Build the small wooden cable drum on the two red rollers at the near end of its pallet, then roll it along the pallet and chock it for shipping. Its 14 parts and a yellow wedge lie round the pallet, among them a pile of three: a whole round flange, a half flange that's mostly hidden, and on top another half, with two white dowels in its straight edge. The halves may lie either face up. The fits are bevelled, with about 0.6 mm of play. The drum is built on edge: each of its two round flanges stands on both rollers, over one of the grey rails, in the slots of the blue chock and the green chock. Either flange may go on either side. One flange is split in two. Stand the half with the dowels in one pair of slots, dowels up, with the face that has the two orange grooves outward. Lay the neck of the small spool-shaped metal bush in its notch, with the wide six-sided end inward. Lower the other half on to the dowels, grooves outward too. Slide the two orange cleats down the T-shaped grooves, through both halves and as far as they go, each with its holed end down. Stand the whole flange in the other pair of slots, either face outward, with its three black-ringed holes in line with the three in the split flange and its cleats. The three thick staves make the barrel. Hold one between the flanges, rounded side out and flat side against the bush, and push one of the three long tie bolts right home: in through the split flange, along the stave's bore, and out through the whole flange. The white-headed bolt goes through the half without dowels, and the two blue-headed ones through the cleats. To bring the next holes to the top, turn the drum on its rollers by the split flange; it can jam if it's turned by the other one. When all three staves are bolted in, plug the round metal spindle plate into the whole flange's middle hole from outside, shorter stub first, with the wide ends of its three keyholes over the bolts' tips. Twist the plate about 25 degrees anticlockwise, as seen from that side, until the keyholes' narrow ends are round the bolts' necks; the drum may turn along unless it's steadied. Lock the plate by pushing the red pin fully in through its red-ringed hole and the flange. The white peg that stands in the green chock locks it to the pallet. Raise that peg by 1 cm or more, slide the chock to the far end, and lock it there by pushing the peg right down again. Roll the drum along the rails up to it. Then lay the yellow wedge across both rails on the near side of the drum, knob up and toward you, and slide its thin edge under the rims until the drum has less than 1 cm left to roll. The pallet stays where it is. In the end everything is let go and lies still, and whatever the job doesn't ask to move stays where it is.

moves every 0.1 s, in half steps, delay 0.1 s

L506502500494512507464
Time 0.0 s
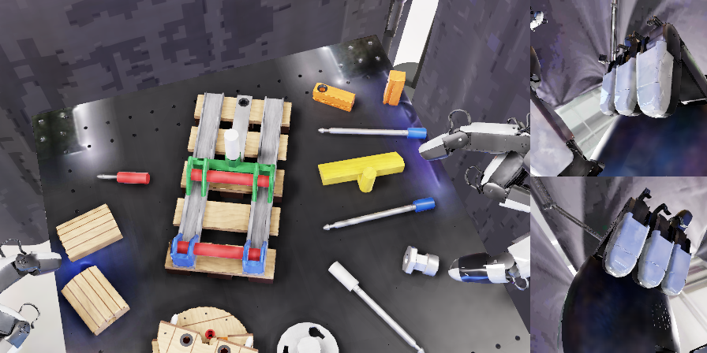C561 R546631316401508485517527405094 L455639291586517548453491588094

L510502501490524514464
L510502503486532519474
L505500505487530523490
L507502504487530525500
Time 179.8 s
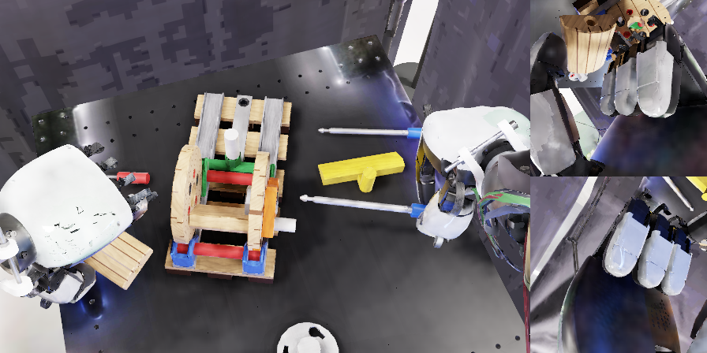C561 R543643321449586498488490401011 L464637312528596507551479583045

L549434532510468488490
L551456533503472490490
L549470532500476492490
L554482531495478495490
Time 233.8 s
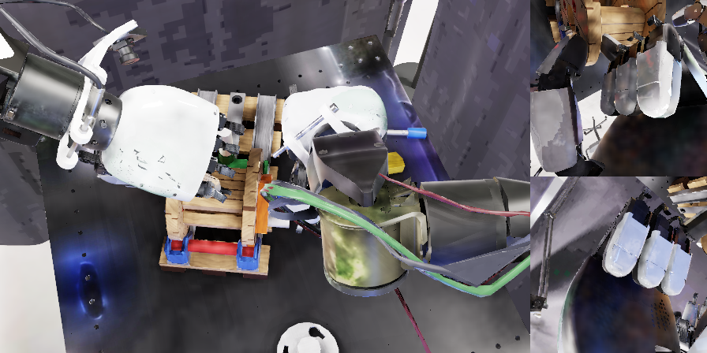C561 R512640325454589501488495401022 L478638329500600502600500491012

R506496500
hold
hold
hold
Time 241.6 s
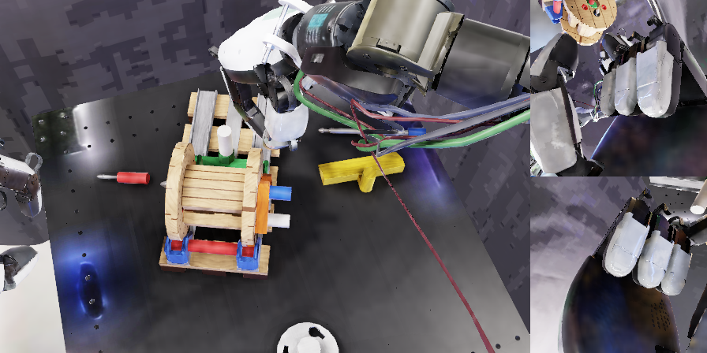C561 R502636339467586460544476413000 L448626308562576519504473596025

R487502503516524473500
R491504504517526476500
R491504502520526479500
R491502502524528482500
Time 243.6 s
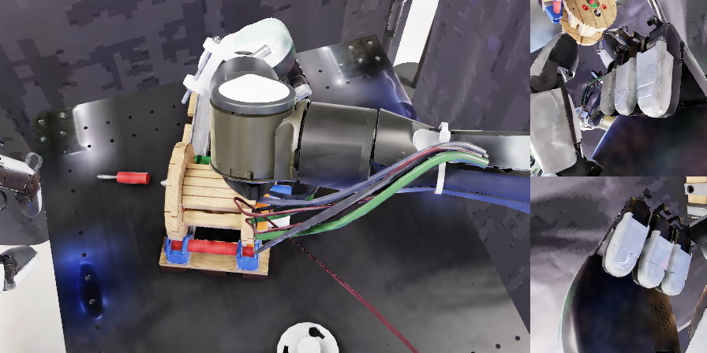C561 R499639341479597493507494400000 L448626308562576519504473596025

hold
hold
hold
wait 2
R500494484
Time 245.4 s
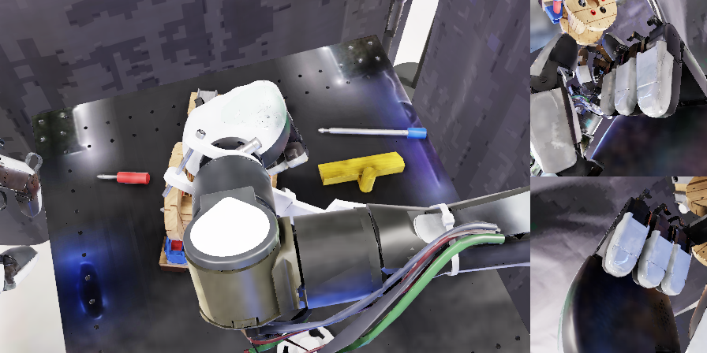C561 R497636320479598504507506400000 L448626308562576519504473596025

R500520477
R501512490
R505502505
R507476512
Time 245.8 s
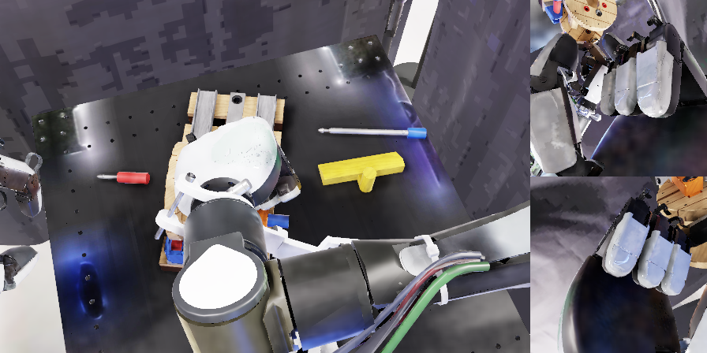C561 R496640315480598502509504401000 L448626308562576519504473596025

R509456513
R506458514506502502500
R499468518509502505500
R498480516508502502500
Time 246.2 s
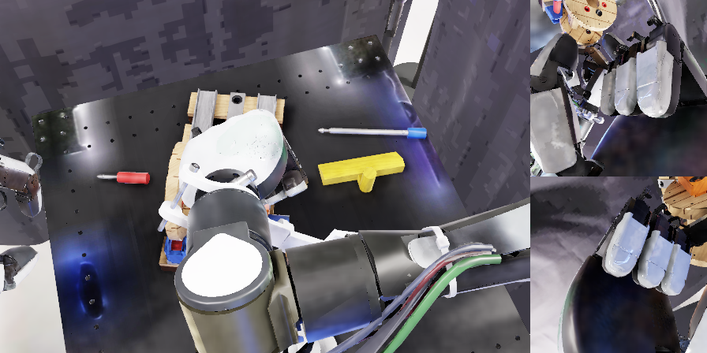C561 R497637315481598502508503400000 L448626308562576519504473596025

R498484514
R498484514
R498484514
R499488510
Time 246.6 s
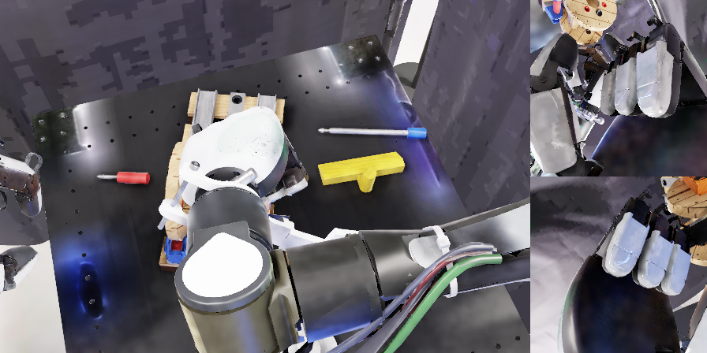C561 R498636316481598502508504400000 L448626308562576519504473596025

R498490508
R499494504
hold
hold
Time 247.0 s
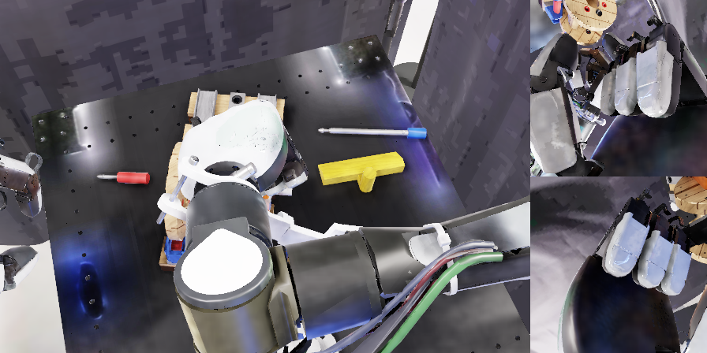C561 R497635316481598504507505400000 L448626308562576519504473596025

hold
R514498502497484503500
R526498503495468505500
R544498506496464507500
R553498511496466507500
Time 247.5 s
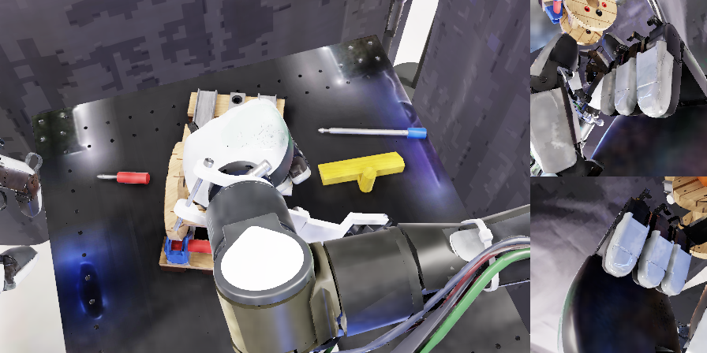C561 R500635316478597498525504403000 L448626308562576519504473596025

R558498510496464507500
R559498510498464508500
R566498510500464508500
R570498511500466508500
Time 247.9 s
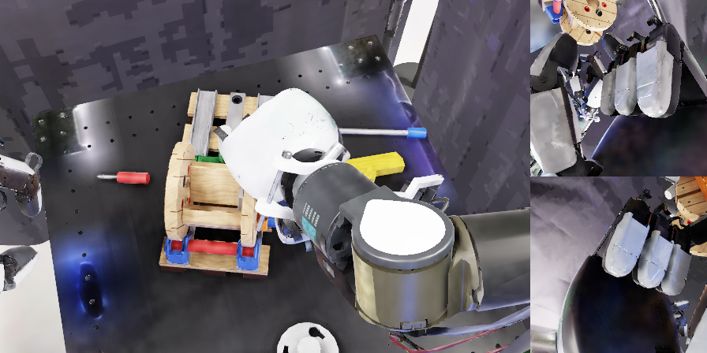C561 R509634317475596491550505414000 L448626308562576519504473596026

R573496512502466509500
R578496511504466509500
R580496510506466508500
R582496510508468508500
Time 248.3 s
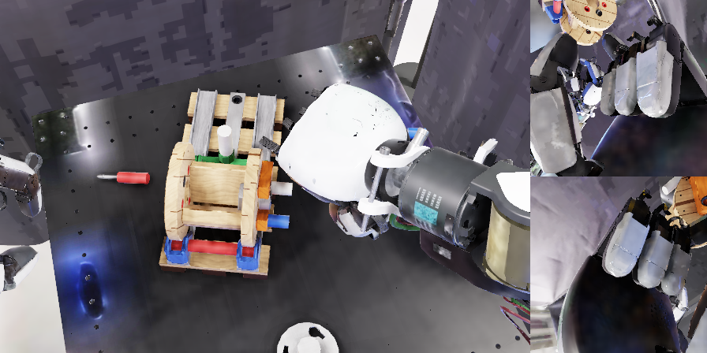C561 R521633318473596488571511430000 L448626308562576519504473596026

R584494511511468507500
R586494511513468506500
R582494510511468505500
R580494512514468502500
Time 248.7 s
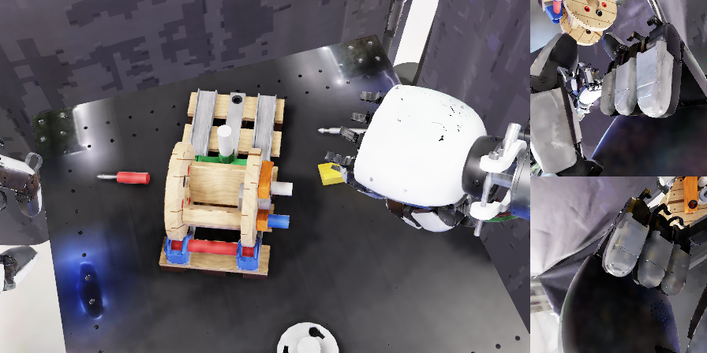C561 R534632319472595488585519451000 L448626308562576519504473596026

R556496509511482499500
R546496506508484500500
R541496503508480502500
R539496500506478502500
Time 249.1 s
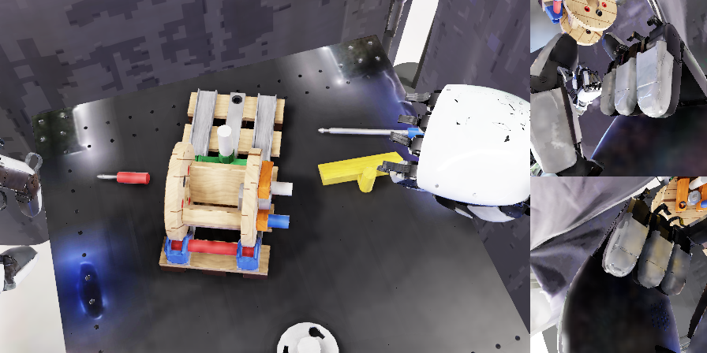C561 R543631320473596491592522467000 L448626308562576519504473596026

R532496505504490499500
R526498505504490499500
R520498501504488501500
R520500501502488501500
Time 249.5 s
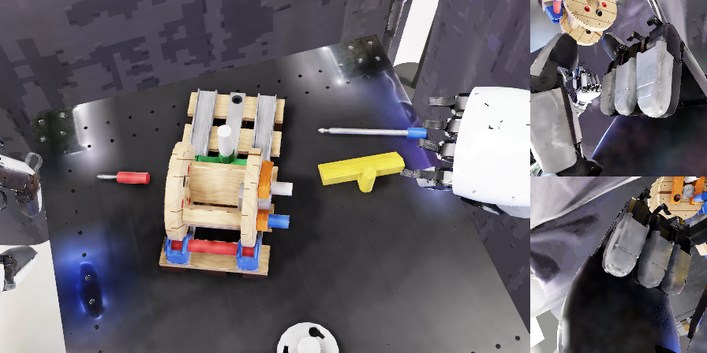C561 R548631321474596492594523476000 L448626308562576519504473596026

R522498504502492499500
R520498501502492499500
R518498501504490499500
R518500501504490499500
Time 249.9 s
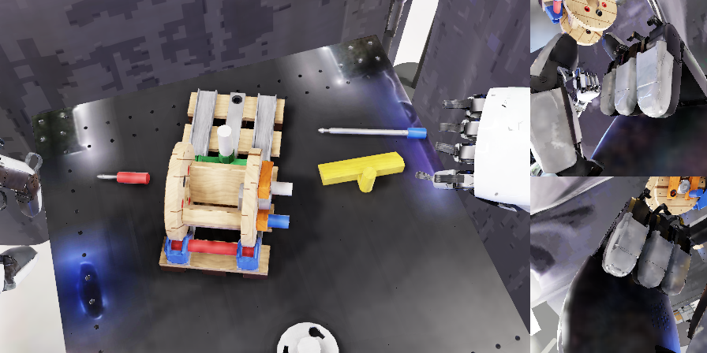C561 R552631321475597493596523482000 L448626308562576519504473596026

R512500501
R506500502
hold
hold
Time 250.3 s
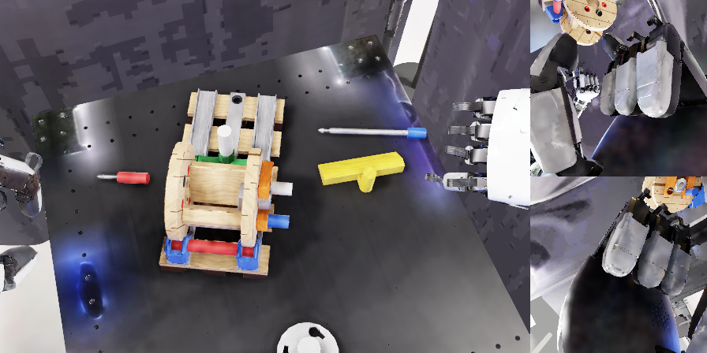C561 R553631322476597494596523485000 L448626308562576519504473596026

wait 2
R500512516495514496530
R497526534489528493530
R494532544488536492525
R491532541488536492516
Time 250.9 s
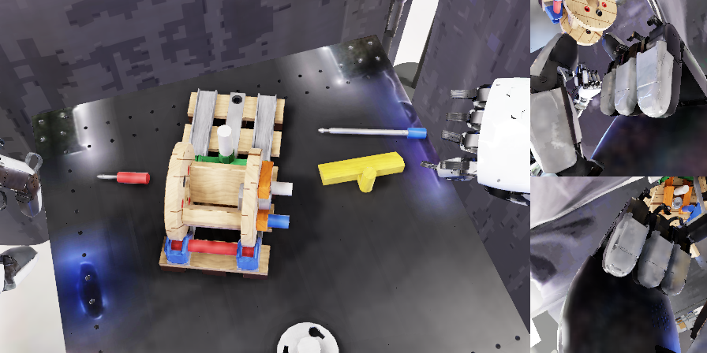C561 R554634327478597491593518468018 L448626308562576519504473596026

R493532540488534492510
R493532542489534493507
R495532542489536493506
R493532540489536495505
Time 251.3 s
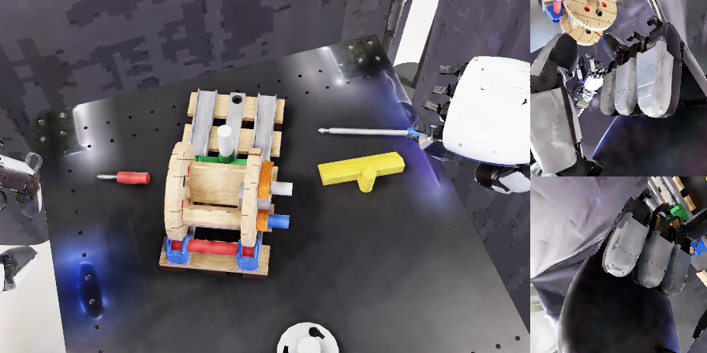C561 R554640335479597488582510444024 L448626308562576519504473596026

R493532542491536493505
R491532539491538495505
R490532537491538495505
R490532537491536495500
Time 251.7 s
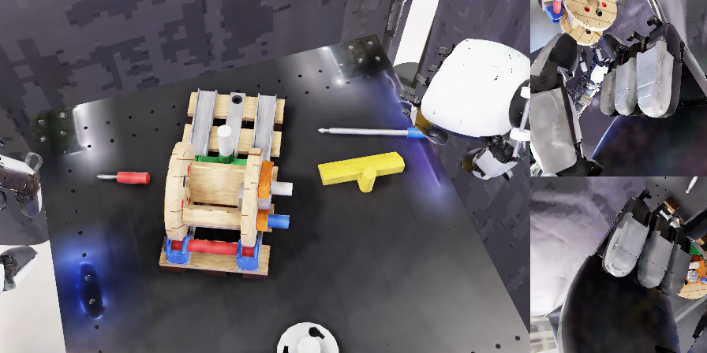C561 R554646342479597486565503424024 L448626308562576519504473596026

R491532539495536495500
R490530537495538496500
R492530537498536493500
R490530535497538495500
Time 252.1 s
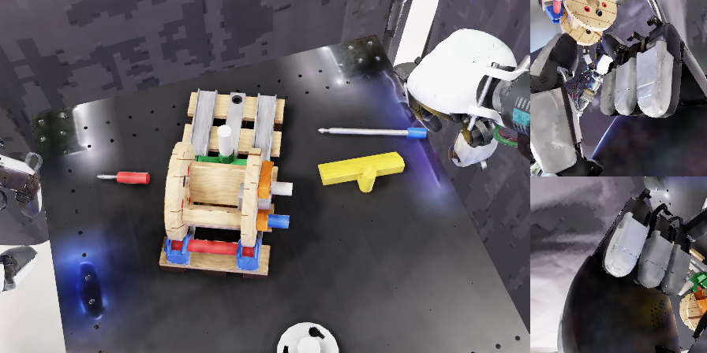C561 R554652350479597489543499410024 L448626308562576519504473596026

R490530535499538496500
R489528532499536496500
R490518520501520496500
R489516516501518496500
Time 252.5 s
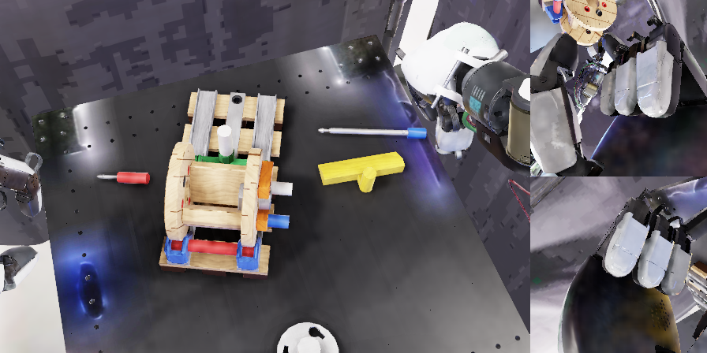C561 R553656356479598493521497402025 L448626308562576519504473596026

R491516516501522496500
R495516519501524496500
R491512510501514498500
R492510508500510500500
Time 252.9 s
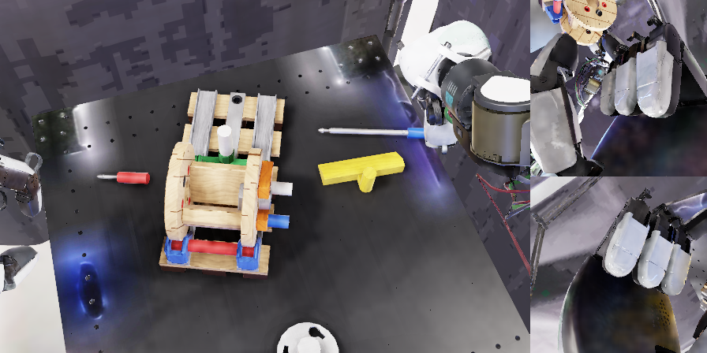C561 R553659359481598497508498400025 L448626308562576519504473596026

R493510509502512499500
R499512510502514499500
R497512510501514496500
R497514510501514496500
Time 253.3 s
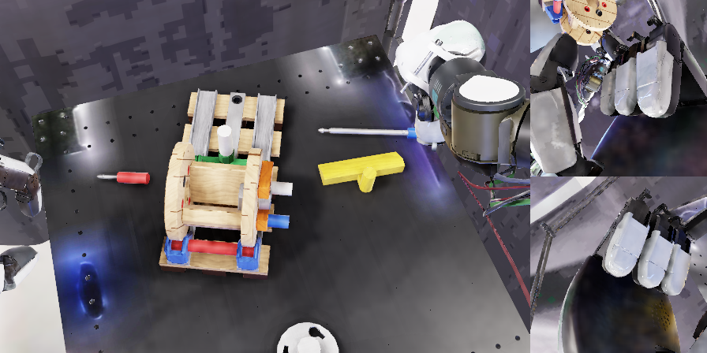C561 R553660361481598500499499400025 L448626308562576519504473596026

R496510505501510498500
R494506500
R496502499
hold
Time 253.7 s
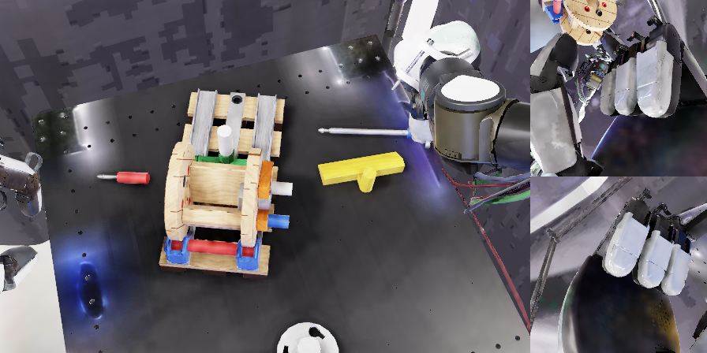C561 R552661362482598501495500400025 L448626308562576519504473596026

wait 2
R498514499
R499524498
R499526498
R498520499
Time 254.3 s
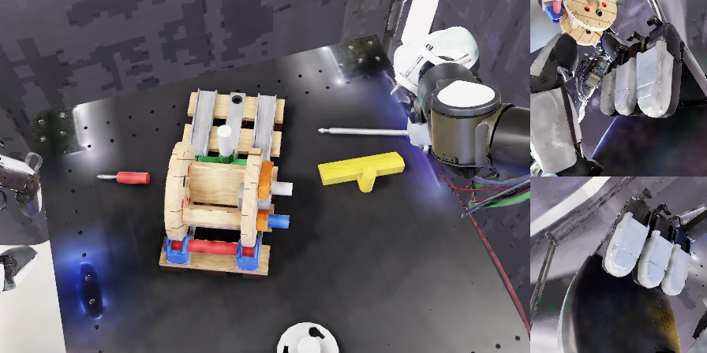C561 R553665362482598500494499400025 L448626308562576519504473596026

R498516501
R500516500
R500512500
R500512500500500500494
